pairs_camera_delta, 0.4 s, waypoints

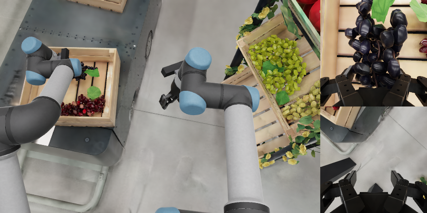R 47 -14 1039, -24 45 86, 84 -35 42, 65. L -465 -176 1382, 26 28 92, 2 95 -30, 70. Camera 1788, 0 -36 -93

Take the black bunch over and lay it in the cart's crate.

R: position x=-1 y=-2 z=-1 rotation rx=-1.8 ry=+6.7 rz=+12.9 grip=+1 | L: position x=+2 y=+7 z=+18 rotation rx=-0.1 ry=+0.0 rz=+0.1 grip=-39
